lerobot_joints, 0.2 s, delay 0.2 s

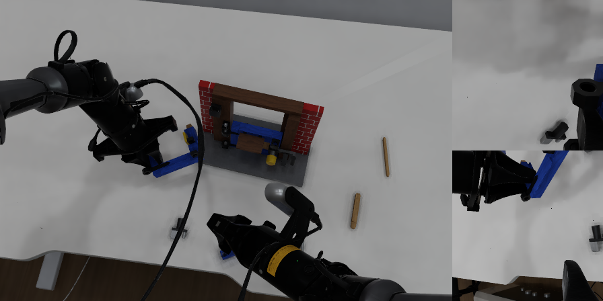R joints 64 94 -26 16 -29 64, 188 10 169, 46 65 -61, -11 -63 -77, 27. L joints -14 116 -62 -26 44 -18, 313 154 86, -10 -33 -94, 40 -88 26, 14. Camera 5 -17 886, 39 5 -92, 13 -99 0
{"right_j1.pos": 63.7, "right_j2.pos": 94.5, "right_j3.pos": -25.8, "right_j4.pos": 16.3, "right_j5.pos": -29.0, "right_j6.pos": 64.2, "right_grip.pos": 27, "left_j1.pos": -13.6, "left_j2.pos": 116.3, "left_j3.pos": -62.4, "left_j4.pos": -25.7, "left_j5.pos": 43.8, "left_j6.pos": -17.5, "left_grip.pos": 14}

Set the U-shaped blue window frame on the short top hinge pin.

{"right_j1.pos": 63.4, "right_j2.pos": 95.1, "right_j3.pos": -26.1, "right_j4.pos": 15.1, "right_j5.pos": -30.1, "right_j6.pos": 64.7, "right_grip.pos": 27, "left_j1.pos": -15.1, "left_j2.pos": 114.5, "left_j3.pos": -57.4, "left_j4.pos": -35.4, "left_j5.pos": 44.6, "left_j6.pos": 21.3, "left_grip.pos": 0}
